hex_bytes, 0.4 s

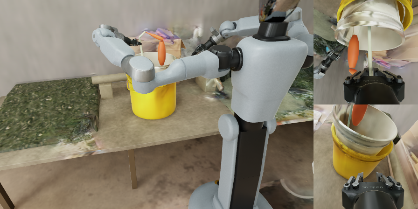R 243 474 1424, -73 68 8, -21 -33 92, 36. L -105 322 1243, 50 32 81, -86 9 50, 11. Camera 809, -1 51 86, 100 1 0

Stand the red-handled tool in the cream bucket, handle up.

800800800800800800A5389E8088DC8188A8865FFF
